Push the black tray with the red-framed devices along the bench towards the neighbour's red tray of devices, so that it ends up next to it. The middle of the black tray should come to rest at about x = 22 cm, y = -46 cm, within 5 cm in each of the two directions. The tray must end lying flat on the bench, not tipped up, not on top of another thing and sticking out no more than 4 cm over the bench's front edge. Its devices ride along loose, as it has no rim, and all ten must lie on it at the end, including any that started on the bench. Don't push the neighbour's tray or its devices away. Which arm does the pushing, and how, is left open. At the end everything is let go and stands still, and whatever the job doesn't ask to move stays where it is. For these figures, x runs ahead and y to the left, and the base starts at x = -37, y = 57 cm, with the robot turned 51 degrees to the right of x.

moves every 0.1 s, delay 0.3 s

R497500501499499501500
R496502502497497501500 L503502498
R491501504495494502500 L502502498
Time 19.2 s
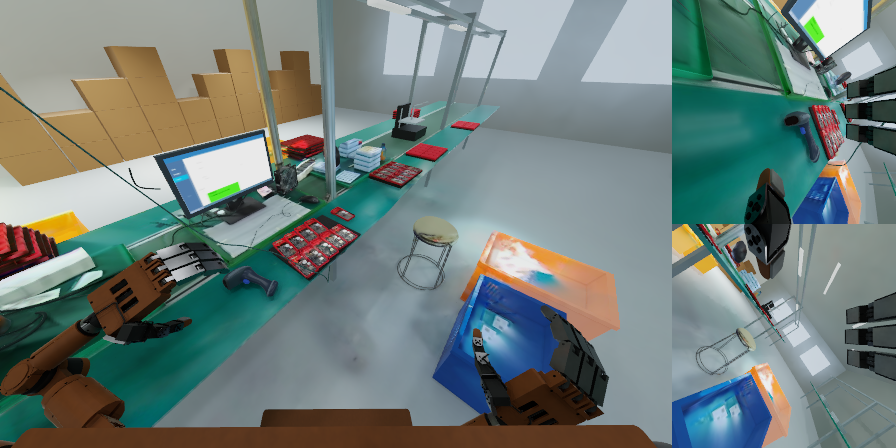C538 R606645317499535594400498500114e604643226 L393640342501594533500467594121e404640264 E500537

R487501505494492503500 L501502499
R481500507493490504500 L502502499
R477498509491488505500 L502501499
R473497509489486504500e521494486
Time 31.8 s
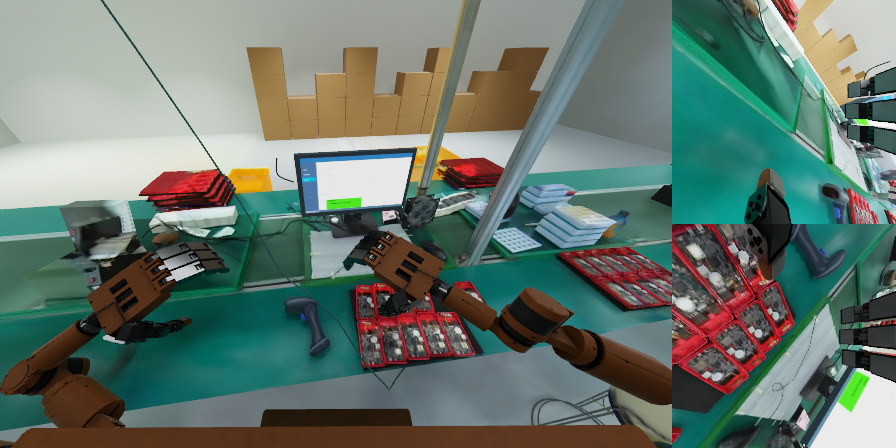C538 R532635344504600509494509401110e657612271 L393641338501594533499467594121e405641261 E500537

R561509503497511500500e520497449
R562510501496511501500
R564510503497511499500
R563509503497511499500
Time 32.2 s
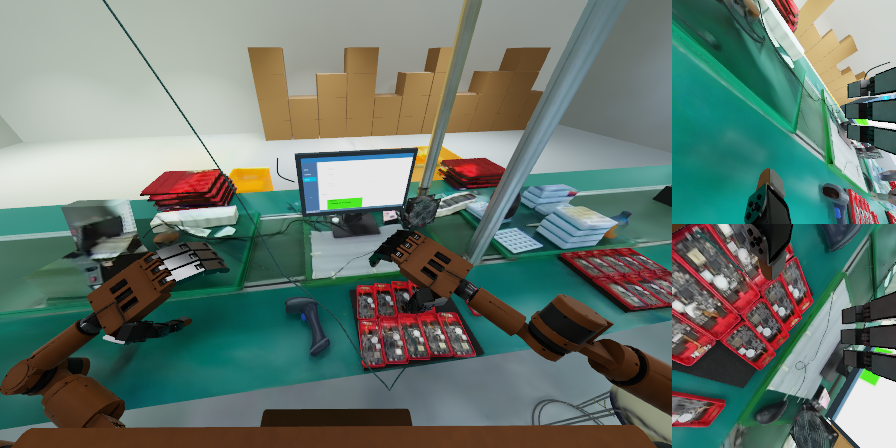C538 R554637345505600504481504402109e665609256 L393641338501594533499467594121e405641261 E500537

R563510503497512499500
R563510503497512499500
R563510502496511499500
R563509502496511498500
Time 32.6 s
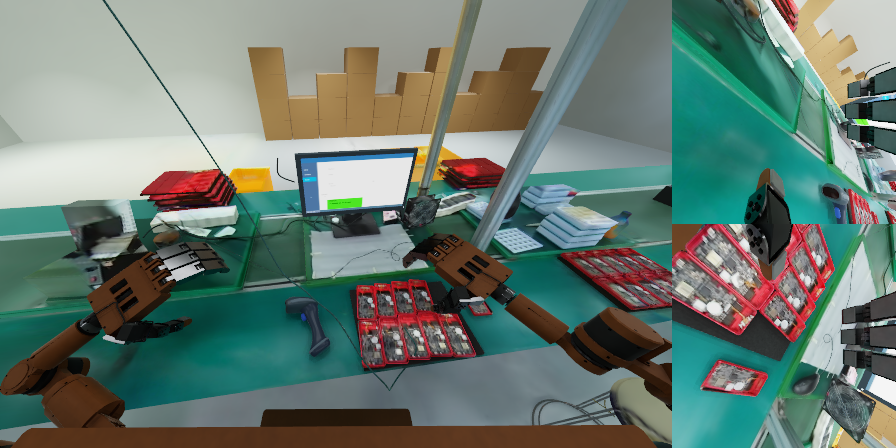C538 R580641346505600498464500407109e672604239 L393641338501594533499467594121e405641261 E500537

R563509503497511498500
R558509502497510499500
R554509501497510499500
R539506501498507499500
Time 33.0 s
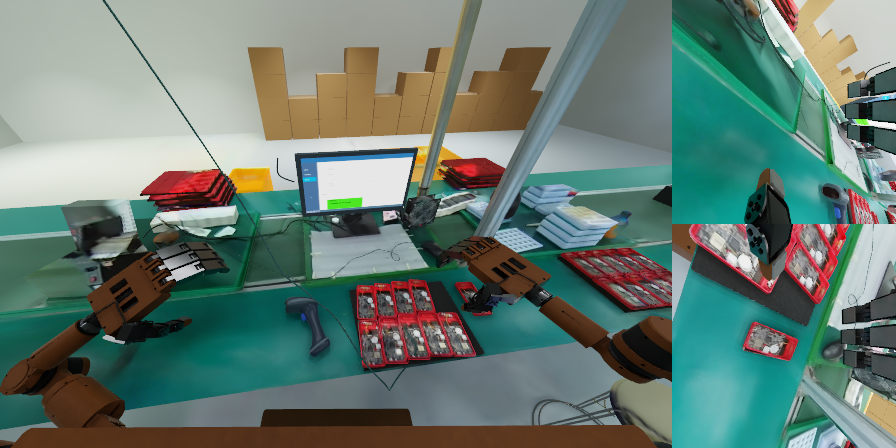C538 R608645348505600491448495415109e674597226 L393641338501594533499467594121e405641261 E500537

R525505501499504499500
R511502500
R503500499
hold
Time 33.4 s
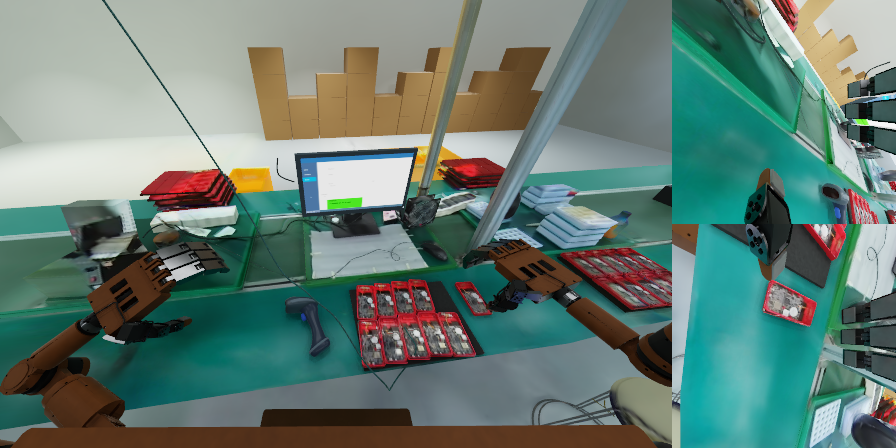C538 R624648349505599488440494420108e675595221 L393641338501594533499467594121e405641261 E500537

hold
hold
hold
R499506501
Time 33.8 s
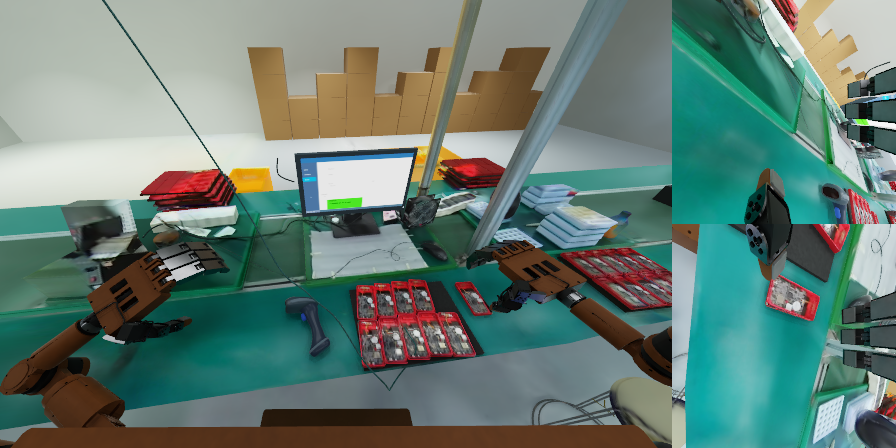C538 R625648349505599488440494420109e674596220 L393641338501594533499467594121e405641261 E500537

R499512501
R498521501
R498528501
R497525500
R498520499
R499516500
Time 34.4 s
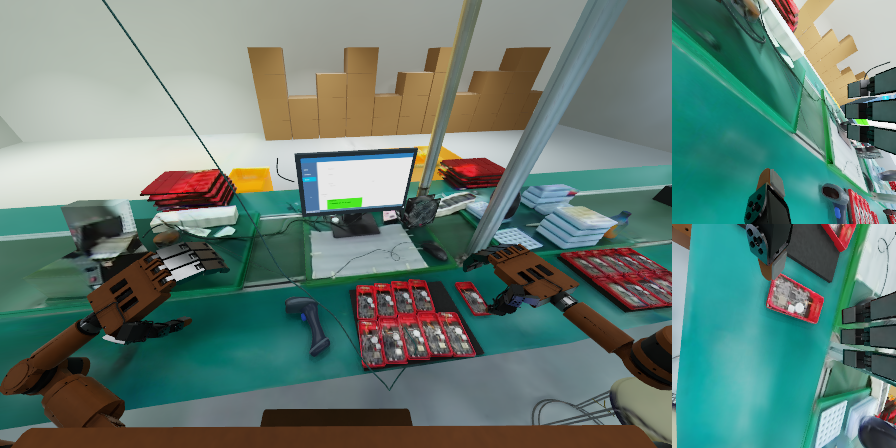C538 R623655350505599489440494420109e670602219 L393641338501594533499467594121e405641261 E500537

R499514500
R500507500
hold
hold
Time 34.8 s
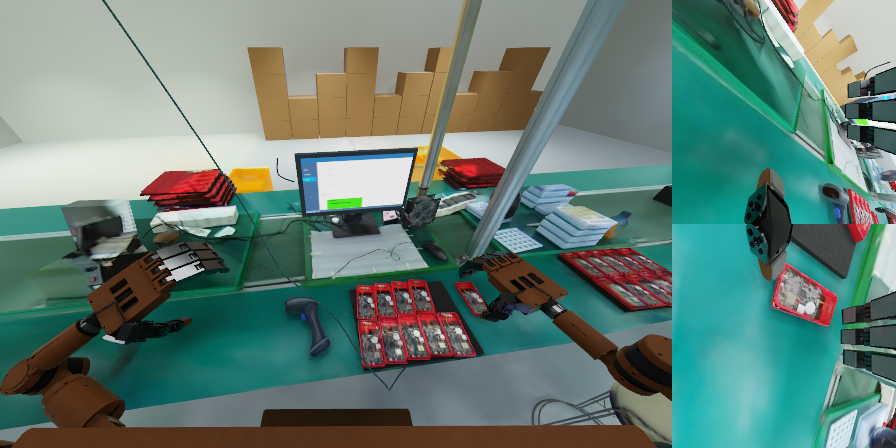C538 R622662350505599489440494420109e664610218 L393641338501594533499467594121e405641261 E500537

hold
R500501500499500501475
R500501501500500501475
R501502500
R500503499
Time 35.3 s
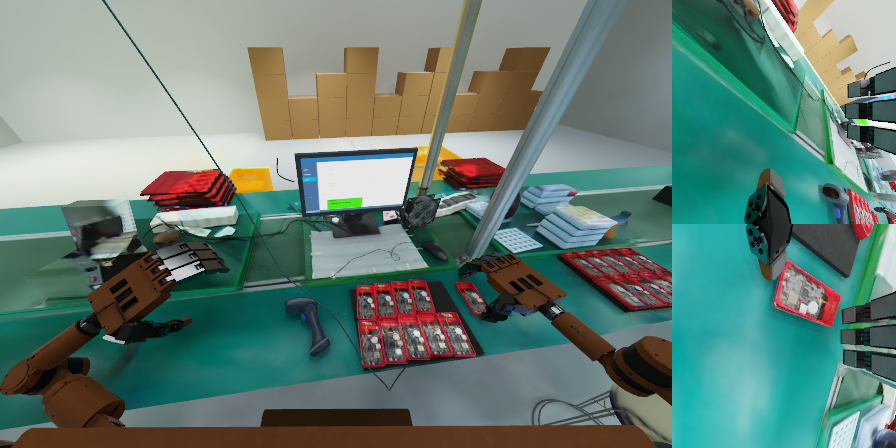C538 R622662350504599489441493420084e663612217 L393641338501594533499467594121e405641261 E500537

hold
hold
hold
hold
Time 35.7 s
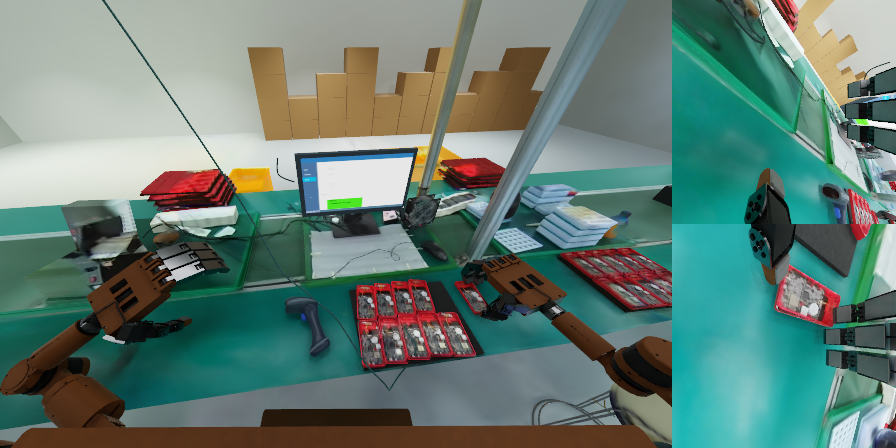C538 R623662350504599489440493420083e662613217 L393641338501594533499467594121e405641261 E500537

R500497500
R500493500
R500485500
R501478501
R501476501
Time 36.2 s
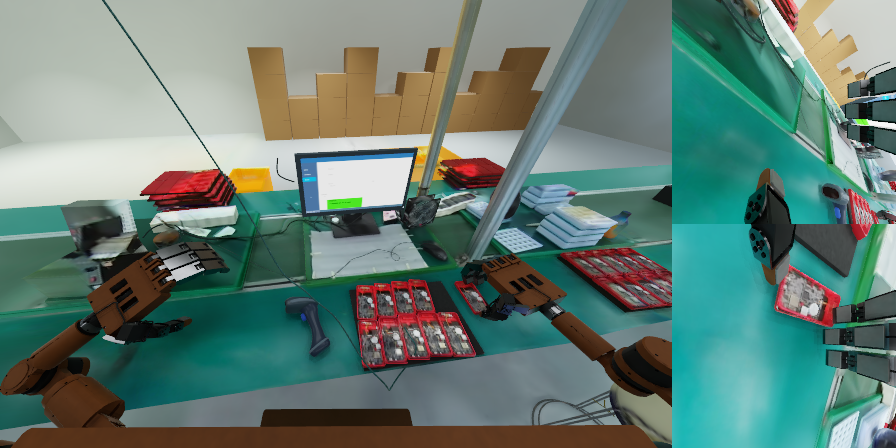C538 R623662350504599489440493420083e664610218 L393641338501594533499467594121e405641261 E500537

R501475500
R500482500
R501488500
R501494500e506489504
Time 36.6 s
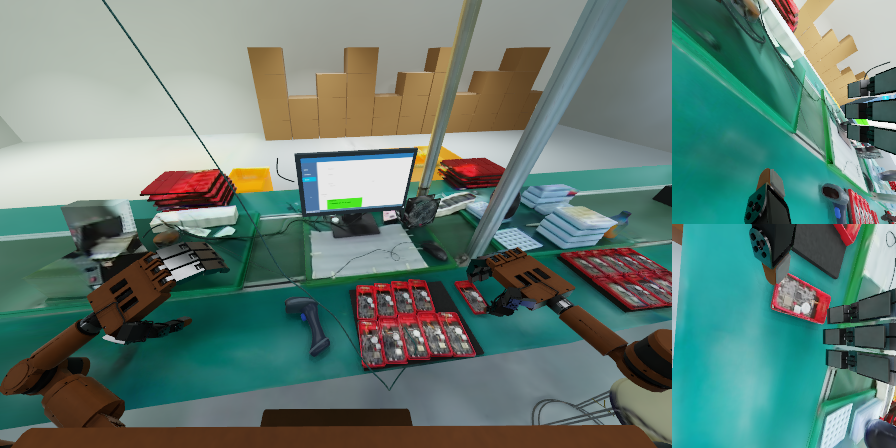C538 R623653350505599488440493420083e670602220 L393641338501594533499467594121e405641261 E500537

R500498500
hold
hold
hold
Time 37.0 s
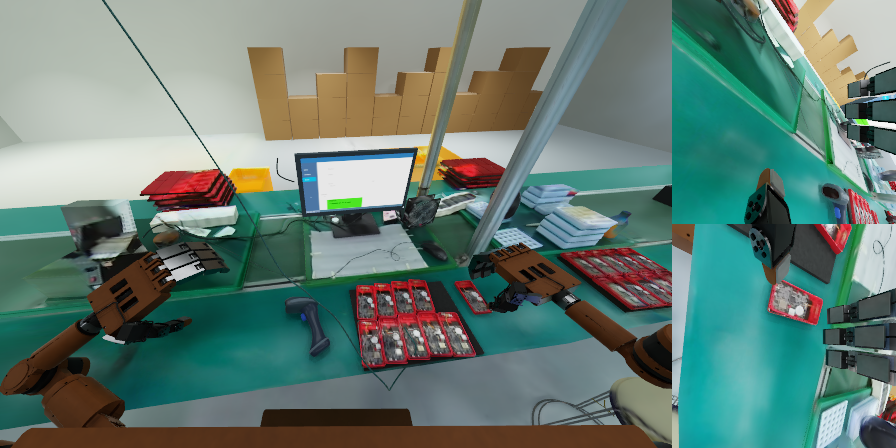C538 R623651349504599488440493420083e673597221 L393641338501594533499467594121e405641261 E500537

hold
R501506501499499500527
R501512503498499499527
R501516504498499499509
R501519504498499500500
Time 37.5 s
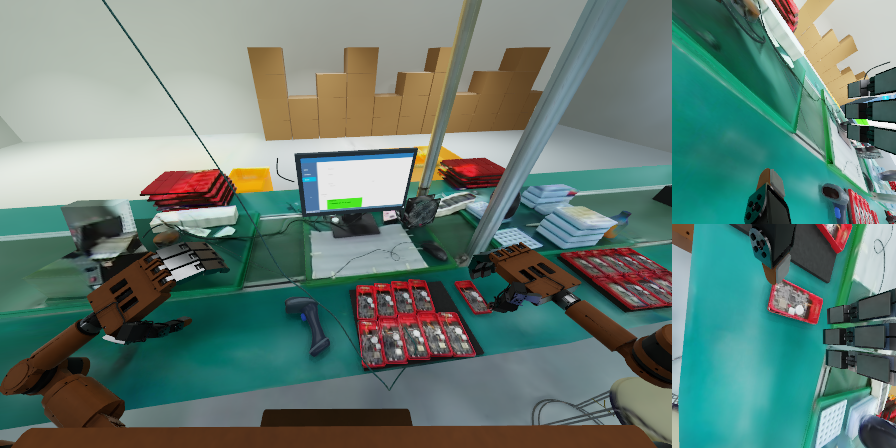C538 R623651350505599488441493420101e673597222 L393641338501594533499467594121e405641261 E500537

R501518502
R500515501
R500514500
R499513500
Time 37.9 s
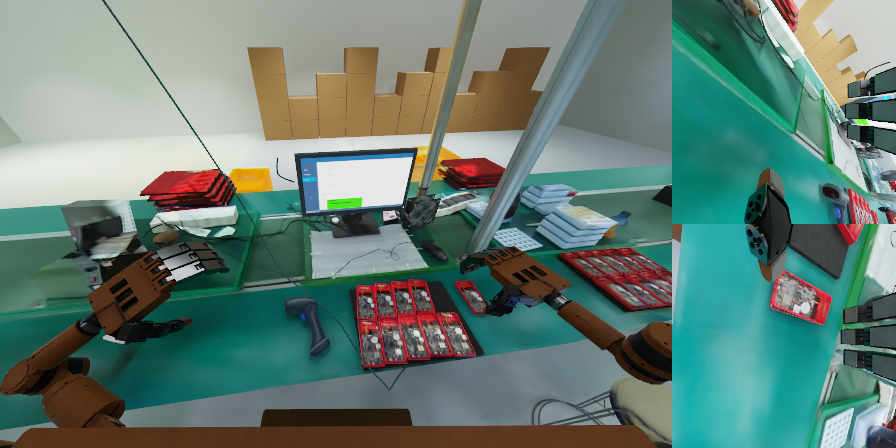C538 R623658351506599486442492419109e672601223 L393641338501594533499467594121e405641261 E500537

R499507499
hold
hold
hold
